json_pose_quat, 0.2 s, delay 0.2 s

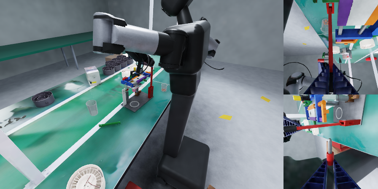R 142 -183 258, 12 86 -50, -7 -49 -87, 15. L 216 -41 290, -11 -70 -71, 99 -16 0, 9. Camera -163 769 644, 41 -72 -56, -87 -50 0
{"right": {"position": [0.142, -0.183, 0.258], "rotation": [0.500, -0.863, 0.060, -0.033], "gripper": 0.015}, "left": {"position": [0.216, -0.041, 0.290], "rotation": [0.246, 0.703, 0.601, -0.291], "gripper": 0.009}}

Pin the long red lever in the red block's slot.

{"right": {"rotation": [0.500, -0.863, 0.061, -0.033], "gripper": 0.000}, "left": {"position": [0.217, -0.040, 0.284], "rotation": [0.248, 0.703, 0.601, -0.290], "gripper": 0.000}}
